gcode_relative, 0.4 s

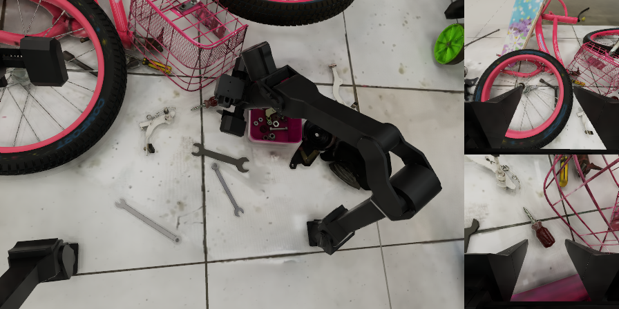R 364 -68 47, 31 41 -86, 94 -26 21, 63. L 346 307 272, 75 -1 -67, -1 -100 1, 86. Camera 74 75 702, 20 -22 -95, -8 -97 21

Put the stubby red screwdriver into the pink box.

T1 G91 G1 X4.6 Y7.4 Z-22.3 A0.2 B-0.2 C0.6 S23.0
